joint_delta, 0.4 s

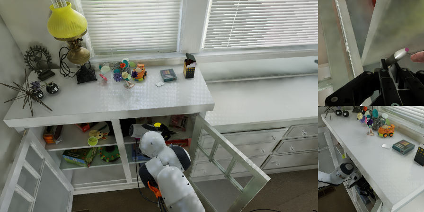R joints 6 71 -17 -64 -51 123 143, 730 -246 -347, 1 -84 -54, 95 -15 26, 12. Camera -16 192 793, 64 -29 -71, -41 -91 1

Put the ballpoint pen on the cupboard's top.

R493354489279418667434488
